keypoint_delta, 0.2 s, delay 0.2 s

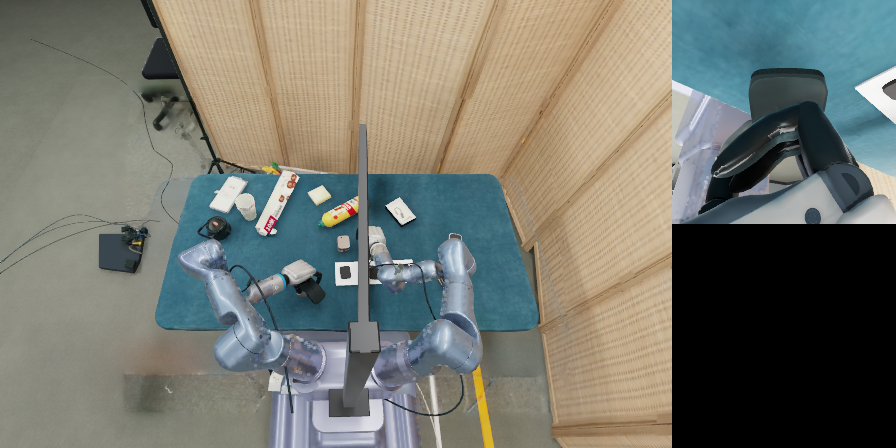R 80 1173 621, -60 80 -7, -12 0 99, 69, tips -26 87 120, -39 145 132, -35 80 77, -48 80 63, -63 77 56. L -99 1186 462, 41 81 -42, 71 0 70, 46, tips 14 95 113, 33 135 133, 34 76 83, 44 79 65, 61 78 58. Camera 1266, -1 85 53, 100 1 0

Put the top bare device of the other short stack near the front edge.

R461508525491494496494494509t500501499i500500500 L500500500488500488512500512t500500500i500499500
